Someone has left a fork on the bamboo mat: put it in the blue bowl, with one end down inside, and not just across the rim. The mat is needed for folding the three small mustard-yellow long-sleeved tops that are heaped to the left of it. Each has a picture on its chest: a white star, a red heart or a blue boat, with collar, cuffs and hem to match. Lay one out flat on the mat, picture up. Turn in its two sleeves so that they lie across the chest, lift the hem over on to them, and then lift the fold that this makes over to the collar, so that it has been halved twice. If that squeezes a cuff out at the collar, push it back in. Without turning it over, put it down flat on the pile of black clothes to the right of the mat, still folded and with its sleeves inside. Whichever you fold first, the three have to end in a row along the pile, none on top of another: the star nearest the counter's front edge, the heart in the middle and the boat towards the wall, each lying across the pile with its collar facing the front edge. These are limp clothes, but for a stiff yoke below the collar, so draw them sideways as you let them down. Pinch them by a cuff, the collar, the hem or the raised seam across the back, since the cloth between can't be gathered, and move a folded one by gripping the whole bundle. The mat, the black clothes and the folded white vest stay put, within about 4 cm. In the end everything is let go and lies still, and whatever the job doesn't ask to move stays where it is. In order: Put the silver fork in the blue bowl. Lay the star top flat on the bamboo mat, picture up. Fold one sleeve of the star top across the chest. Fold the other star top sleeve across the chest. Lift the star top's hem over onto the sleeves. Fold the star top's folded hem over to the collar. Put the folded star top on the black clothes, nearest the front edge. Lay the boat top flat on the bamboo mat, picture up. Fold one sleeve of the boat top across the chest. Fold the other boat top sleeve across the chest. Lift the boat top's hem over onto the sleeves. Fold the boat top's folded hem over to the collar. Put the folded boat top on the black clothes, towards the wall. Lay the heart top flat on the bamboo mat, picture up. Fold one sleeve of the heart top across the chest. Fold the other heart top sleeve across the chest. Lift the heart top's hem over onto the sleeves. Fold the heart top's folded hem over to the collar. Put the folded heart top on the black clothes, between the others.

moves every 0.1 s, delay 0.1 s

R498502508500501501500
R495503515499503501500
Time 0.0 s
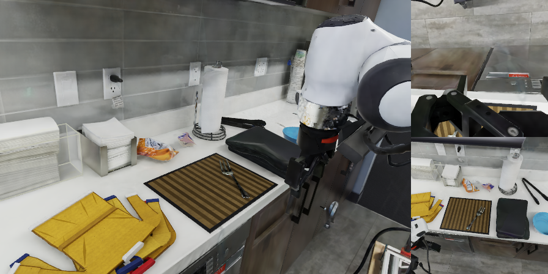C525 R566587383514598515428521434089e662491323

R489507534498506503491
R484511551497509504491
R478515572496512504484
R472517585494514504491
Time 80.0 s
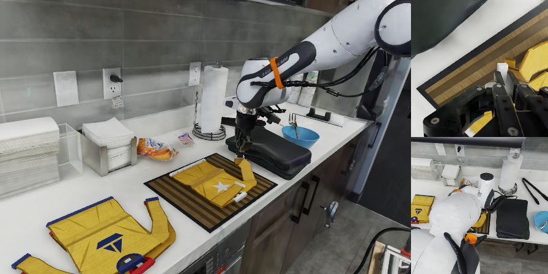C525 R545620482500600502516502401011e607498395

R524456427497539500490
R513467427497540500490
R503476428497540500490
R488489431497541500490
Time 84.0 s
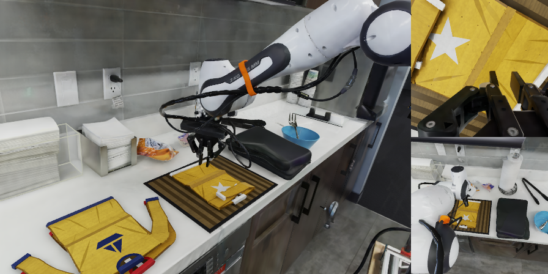C525 R511622464501600500408501538023e591504390

R464506535499537501500
R470504526499527501500
R478503514499516502500
R483500506499509502500
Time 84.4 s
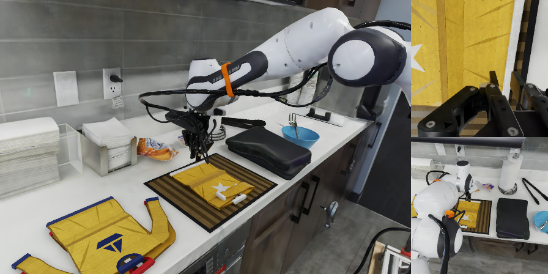C525 R504624475501600500428501570023e583514396

R487499500499504502500
R490497497
R491497496
R492497496
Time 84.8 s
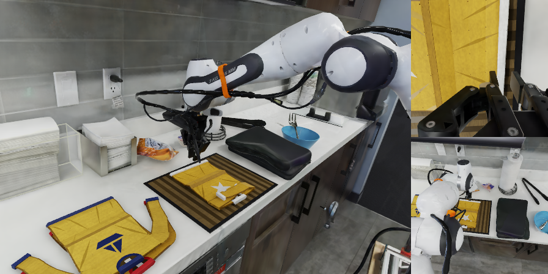C525 R502625476501600500432501573023e582517397

R493498497
R496499498
hold
hold
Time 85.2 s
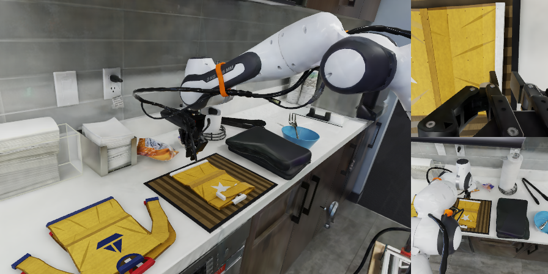C525 R500624475500600499433500574023e581517396

R501501501
hold
hold
hold
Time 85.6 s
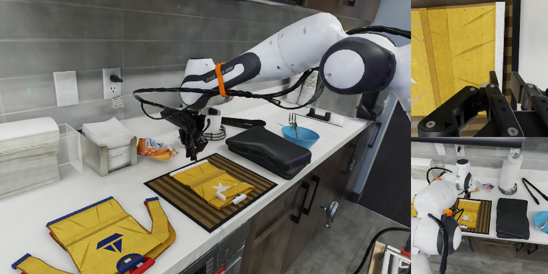C525 R500624475500600499433500574023e581517396

hold
R500507502500498500500
R500515504500496500500
R500521505500496500500
